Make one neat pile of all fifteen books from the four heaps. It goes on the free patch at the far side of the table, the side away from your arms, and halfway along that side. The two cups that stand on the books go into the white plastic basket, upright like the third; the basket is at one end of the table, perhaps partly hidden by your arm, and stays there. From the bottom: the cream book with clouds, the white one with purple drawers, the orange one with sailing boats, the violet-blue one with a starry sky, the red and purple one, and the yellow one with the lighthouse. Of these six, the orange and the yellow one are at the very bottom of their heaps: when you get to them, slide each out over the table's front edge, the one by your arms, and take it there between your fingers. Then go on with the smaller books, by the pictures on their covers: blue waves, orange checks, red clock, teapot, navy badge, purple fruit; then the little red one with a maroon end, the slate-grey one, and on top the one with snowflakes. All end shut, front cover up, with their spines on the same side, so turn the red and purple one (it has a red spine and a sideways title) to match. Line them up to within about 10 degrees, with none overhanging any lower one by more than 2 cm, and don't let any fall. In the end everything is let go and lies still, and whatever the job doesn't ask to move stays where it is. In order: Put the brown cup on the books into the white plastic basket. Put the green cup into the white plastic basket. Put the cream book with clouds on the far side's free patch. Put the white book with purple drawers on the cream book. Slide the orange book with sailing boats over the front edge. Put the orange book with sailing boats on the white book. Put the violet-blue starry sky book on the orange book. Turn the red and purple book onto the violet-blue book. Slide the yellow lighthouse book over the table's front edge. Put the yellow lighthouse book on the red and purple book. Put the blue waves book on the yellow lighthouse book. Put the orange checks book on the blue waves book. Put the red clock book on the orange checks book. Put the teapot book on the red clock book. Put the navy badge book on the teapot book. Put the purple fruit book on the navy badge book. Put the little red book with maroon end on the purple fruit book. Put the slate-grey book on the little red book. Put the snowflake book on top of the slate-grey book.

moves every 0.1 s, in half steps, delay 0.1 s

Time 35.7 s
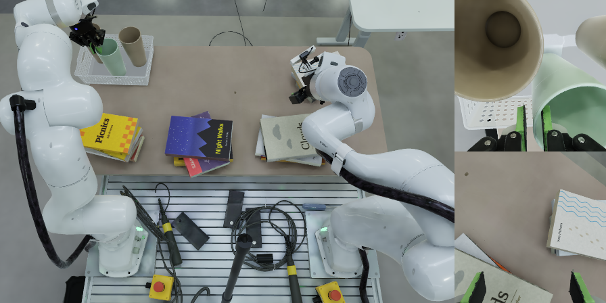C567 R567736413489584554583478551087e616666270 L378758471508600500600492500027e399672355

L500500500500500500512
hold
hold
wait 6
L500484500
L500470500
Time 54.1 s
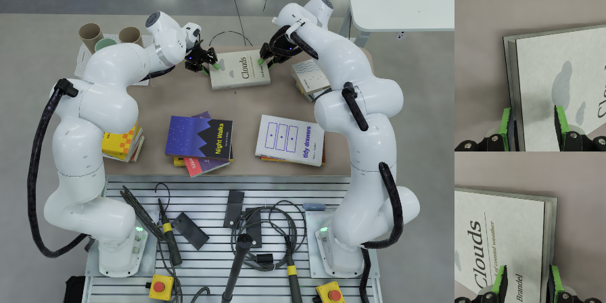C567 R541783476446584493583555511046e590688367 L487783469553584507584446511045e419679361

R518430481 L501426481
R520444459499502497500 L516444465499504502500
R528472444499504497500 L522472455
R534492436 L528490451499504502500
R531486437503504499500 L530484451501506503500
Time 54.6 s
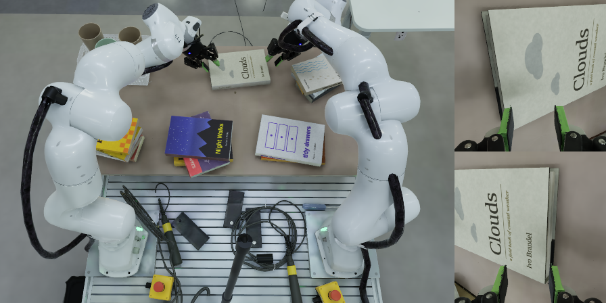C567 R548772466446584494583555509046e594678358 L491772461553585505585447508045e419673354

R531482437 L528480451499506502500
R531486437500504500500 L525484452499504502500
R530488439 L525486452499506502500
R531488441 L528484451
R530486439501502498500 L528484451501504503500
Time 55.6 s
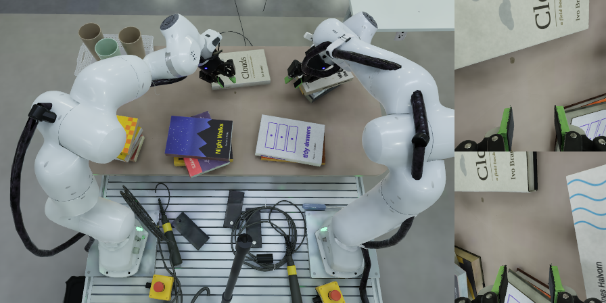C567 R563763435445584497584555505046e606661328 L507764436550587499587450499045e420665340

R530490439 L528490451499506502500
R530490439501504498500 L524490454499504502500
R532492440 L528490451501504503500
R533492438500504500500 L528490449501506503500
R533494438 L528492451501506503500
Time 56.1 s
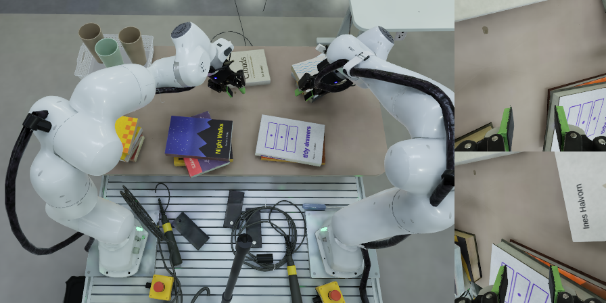C567 R570761421445584498584555503046e613658313 L514761424548588497587452495045e420663334

R533494438501504498500 L527494453499506502500
R531494437 L528494451499504502500
R531494437501504498500 L530494450501504503500
R531498437 L528496451501506503500
R531498437500504500500 L528496451501506503500
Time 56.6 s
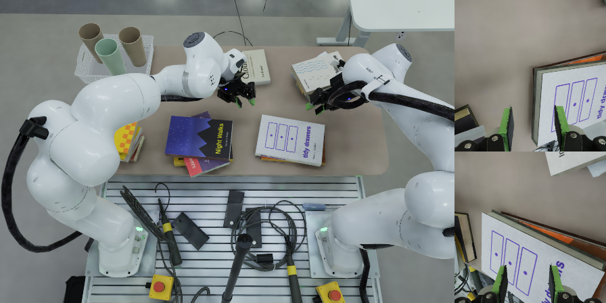C567 R579759403445584500584555500046e620659293 L523760410546589495588454490045e421661329

R531498437 L527498453499504502500
R531500437500504500500 L529498453501504503500
R520500460 L515500472
R515500467 L511500476501502503500
R516500470 L511500476
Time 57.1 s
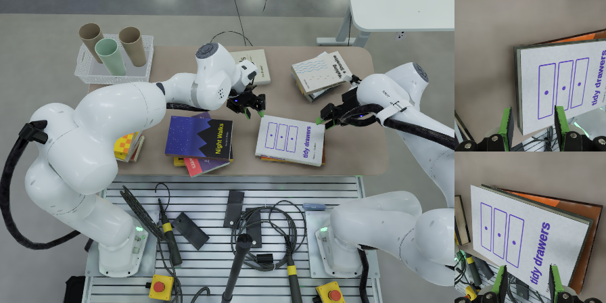C567 R585759391445583502583555498046e622664276 L529760401544589494588455486045e422661326

R521500463499502497500 L519500469499504502500
R515498473 L511498478
R508500479 L505500487
R508502484 L505500487
R509502482 L508500484500502500500
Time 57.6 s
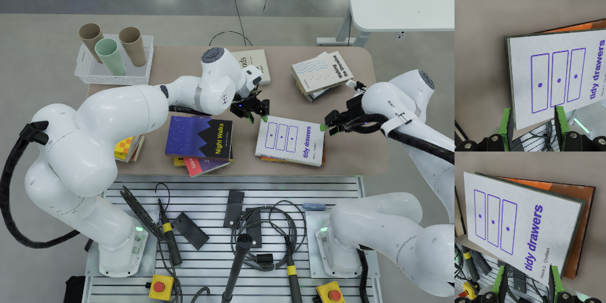C567 R588759384446584502584554497046e622667269 L533760395543590492588456485045e422661325

R509500482 L505498487
R508500484500502500500 L504498491
R510500487 L504498489499502502500
R508500484 L505500487
R504500489 L503500493
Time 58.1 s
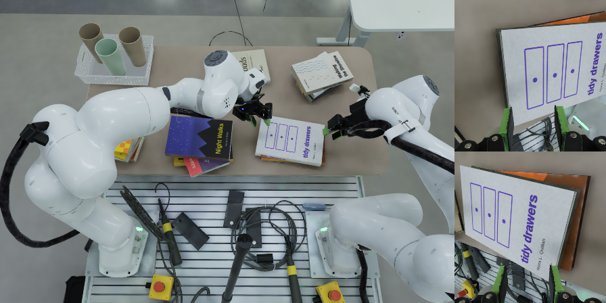C567 R590759381445584502584555497046e621669265 L534760392543590492588456484045e422661324

R504500495
R503500499
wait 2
R502512501 L502512501
R502524501 L504524501
R499546502500502500500 L505544504502502501500
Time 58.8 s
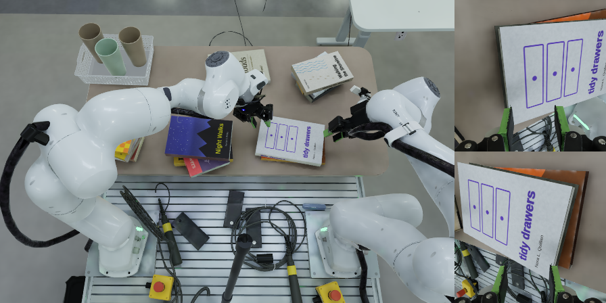C567 R590761380446584502584554496046e621669266 L534762392542590491589457484045e423661326

R497556503 L507556505
R497562503 L507560503
R496558505502502501500 L506556500501502498500
R496536505 L504532500
R495528502 L504526500
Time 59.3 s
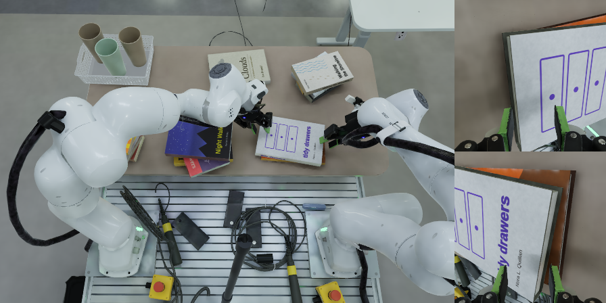C567 R590776380446584503584554495046e622666272 L535776393542590491588457482045e427664332

R497526503 L504526500
R497532503 L505532498
R490516505 L512516496
R483500506e493496508 L519498495
R481498504e490496505 L519494495
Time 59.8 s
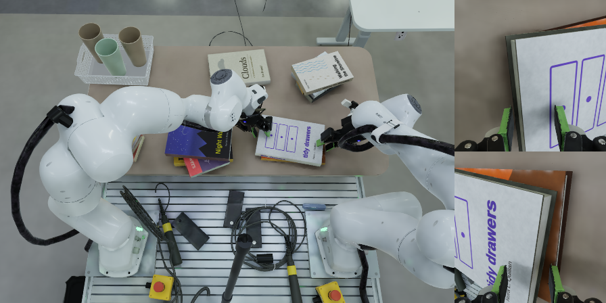C567 R589780380446584503584555495046e623664276 L537781392542590491588457482045e429665334

R486500503 L516500498
R491500501 L516500498
R489498500 L519498495
R484496498 L523496492
R484496498 L522496493
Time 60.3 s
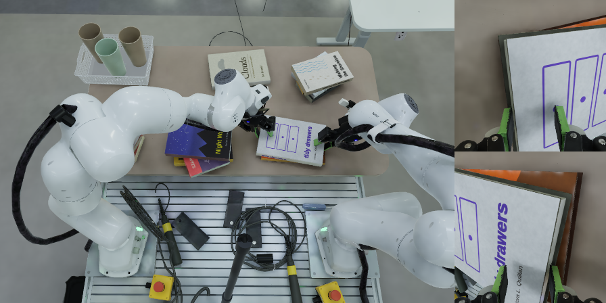C567 R587780381446584504584554495046e621664276 L539780392542591492589458482045e430666335

R484496498 L522496493
R484496498 L522496493
R484496498 L522496493
R484496498 L522496493
R484496498 L522496493
R484496498 L522496493
R484496498 L523496492
R484496498 L523496492
R484496498 L523496492
R484496498 L522496493
R484496498 L522496493
R484496498 L523496492
R484486498 L523486492
R483478500 L523478492
R483454500 L523452492
R480434501 L521432491
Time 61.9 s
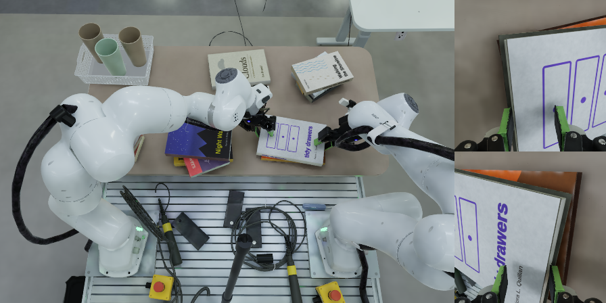C567 R587778381447585504584553495046e621665274 L539779392541591492589458482045e430666334

R478422502 L520418493
R474422505 L519420495
R464444527 L510442513498498495500
R455460545499496504500 L500460528498496495500
R446480561499494504500 L491478539498494493500
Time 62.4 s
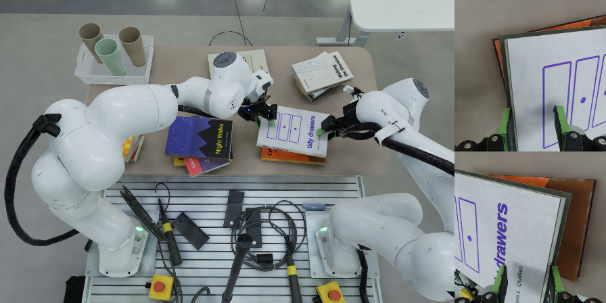C567 R584762385447585504585553495047e620666271 L536763396541591492589458484045e425663329

R447484565499494504500 L490480541498494493500
R448484563 L493480540498494493500
R446482563500496504500 L493480540498494493500
R446484563500496504500 L492480542500496494500
R446484563500496504500 L492482542498496493500
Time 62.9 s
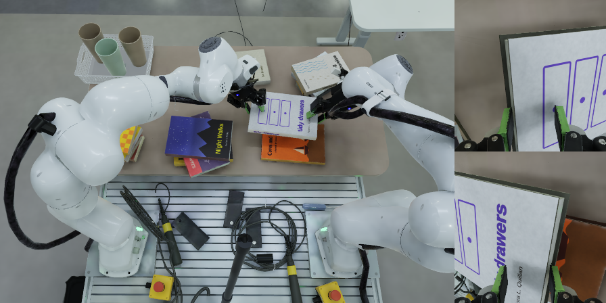C567 R576760402447585501585553498047e619660291 L528761410543590495589456489045e423663331

R446484563500496504500 L492482542498494493500
R446484563500496504500 L494482543499494491500
R444486562500494504500 L492484542501494492500
R444488562499494504500 L494486543498496493500
R442488561499496504500 L493488545498496493500
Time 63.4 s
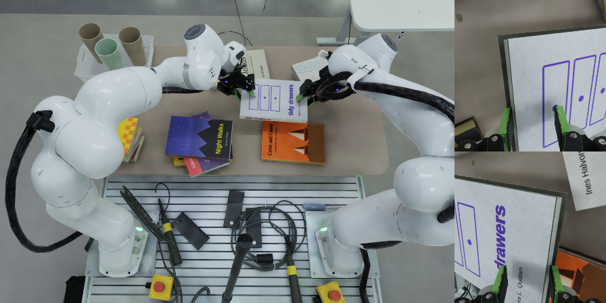C567 R568759418447585500585553501047e614658308 L519759423546589497589454494045e422663335

R444490562499496504500 L493488545498496493500
R443492559500496504500 L494492543500494494500
R443494559500496506500 L494492543500494494500
R443498559500496506500 L493496545500496494500
R443498559499494504500 L493498545499496491500
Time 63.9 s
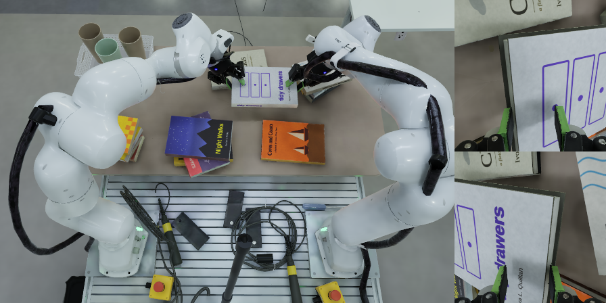C567 R560760434447585498585553503047e607660325 L511760436547588500588453499045e421665340

R443502559499494504500 L493500545498496493500
R443502559499496504500 L493500545500494494500
R443506557500496506500 L495502545500496494500
R443506557500496504500 L493506545500496494500
R443508557500496504500 L493510545501496492500
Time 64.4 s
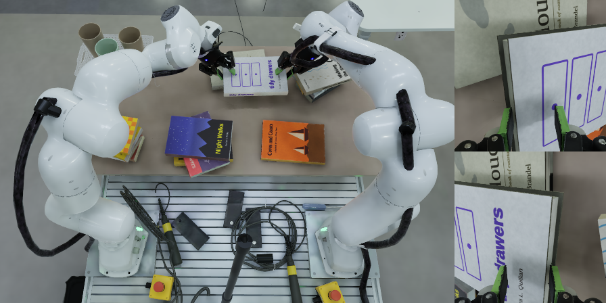C567 R552764449447585497585553506047e600666341 L503763449549587502587451504045e420668346

R443508557499496504500 L494510543500494494500
R443510557498496506500 L494510543500494494500
R445510558498496506500 L495508545500496494500
R446510556498496506500 L495510545501496492500
R446508552499496504500 L496508543500496494500
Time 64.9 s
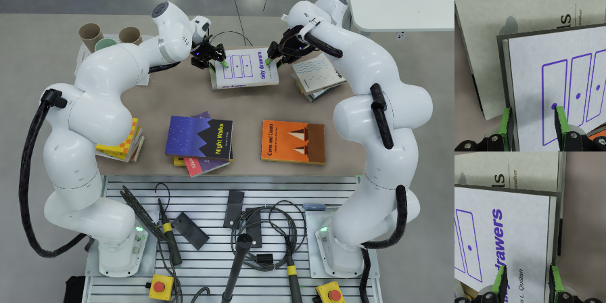C567 R544769465448585495585553509047e594675355 L495769461551586505585449508045e420673353

R455502532 L507500526
R463504524 L512502520500498496500
R464506520500498506500 L514506514
R460510525500498506500 L510510519500498494500
R462508520 L513508516500500494500
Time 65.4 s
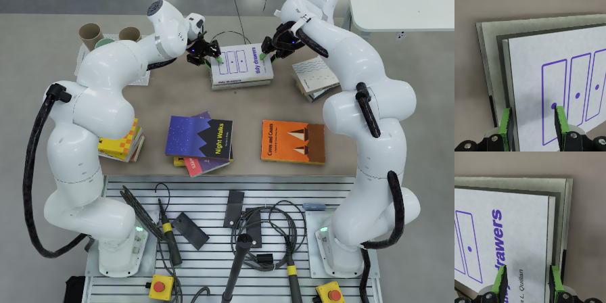C567 R540773473448585494584553510047e592683363 L491773468552585506585448511045e419676358

R469502507 L519504507
R472502500 L521504502
R473504498 L522506500
R472506500 L522504500
R474506501 L522504500
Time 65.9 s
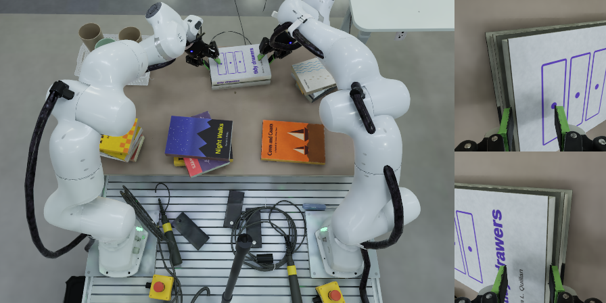C567 R539777474448585493584553510047e591686366 L490777469552585506585448511045e419678360

R473506502 L522504500
R474502501 L523500501
R472502500 L522500498
R472502500 L522500498
R472502500 L522500498
R472502500 L522500498
R473502498 L522500498
R473502498 L522500498
R473502498 L522500498
R473502498 L522500498
R473502498 L522500498
R473502498 L522500498
R473502498 L522500498
R473502498 L522500498
R473502498 L522500498
R489502502 L509500499
R504504506 L494502498
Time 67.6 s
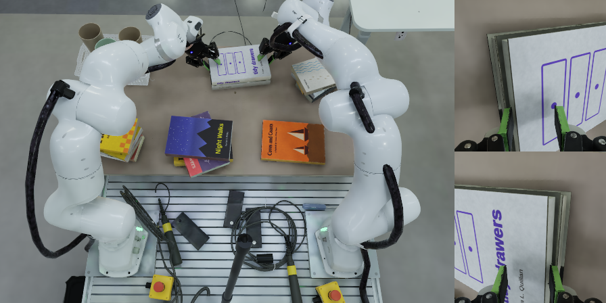C567 R539777475447585493584553510046e591686366 L490777469553585506584447511045e419678360

R514490508 L484490496
R523474507 L475476497
R519446490499500497540 L486444486504502501500
R516436474498500493540 L499432476506504507500
R515458450501504487539 L514456454511510515500
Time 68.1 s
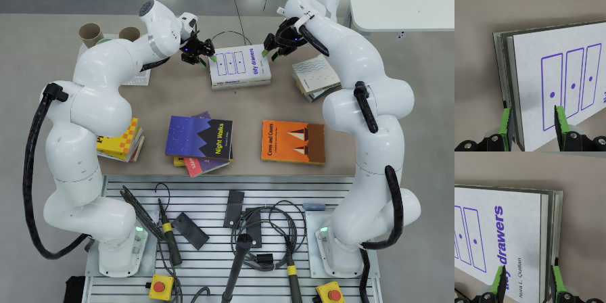C567 R544769474448585493584553510059e593683363 L487768467552585508585447508045e418674356

R520488437502506484529 L518488443514514520500
R525510430501506481519 L520508437517514524500
R524504432500506483510 L519502439518516524500
R525498435502506484500 L518494436517516524500
R526500433502506484500 L518498438517514522500
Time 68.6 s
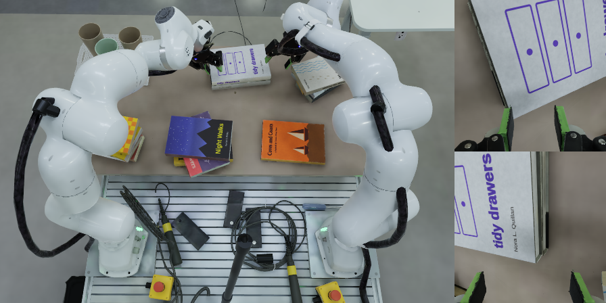C567 R549767459459591495591541506087e594672350 L492767453537592513593464489045e420667344

R524502432500506483500 L519502441519514522500
R525502435500506483500 L520500437519516522500
R527502435503506482500 L520498437519516522500
R524500432503506482500 L519498441519514522500
R524500432502506484500 L521500441520514521500
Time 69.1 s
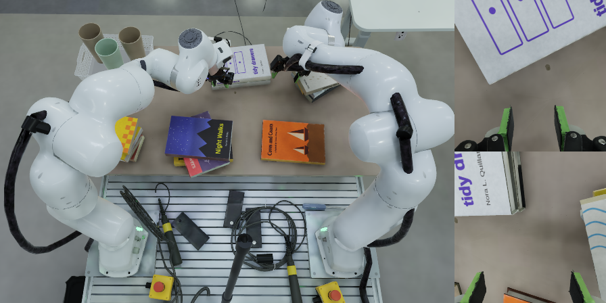C567 R557767440476597498597524501087e600663333 L499767435519595526594489469045e420662332

R525502435502506484500 L522500442522516521500
R527502435502506484500 L522500442522516519500
R523502434500506483500 L522500442523514518500
R523500434500506483500 L527502442525514518500
R525500435503506482500 L524502443525514518500
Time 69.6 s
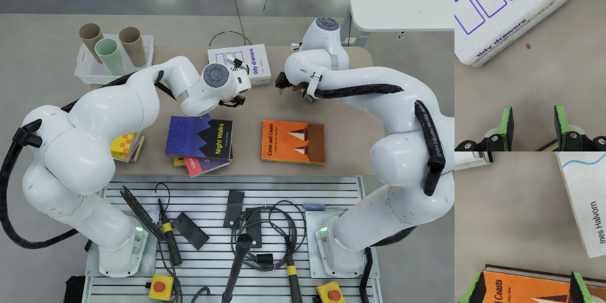C567 R563768425489599499599511496087e606659321 L505767421509591540589511455045e420660324

R523498436502506484500 L528500444526514516500
R521498441501506486500 L525500446526514516500
R512500468501504492500 L528502444528516517500
R503500493 L531502443528516515500
L531500448529516513500
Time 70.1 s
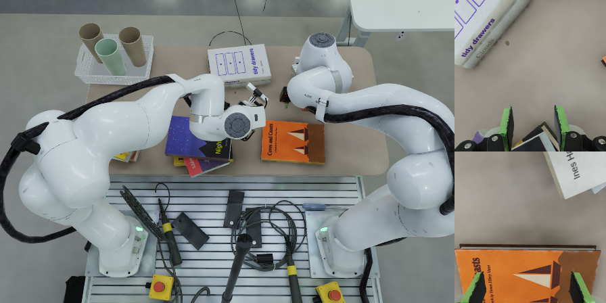C567 R568767412500600500600500492087e611657310 L514768405503578562576539448045e421659319

L529502447528514515500
L532502446528514515500
L532504450527514515500
L520502471517510507500
L512502479513506505500
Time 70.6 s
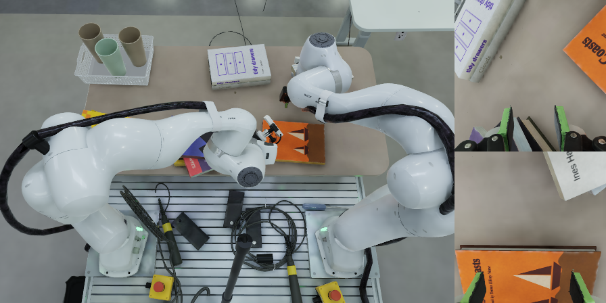C567 R568767413500600500600500492087e611657310 L522769391504563578563559450045e425660317

L512500481512508507500
L516502470514508508500
L514502475510506506500
L506500490507502503500
L507502492506502502500
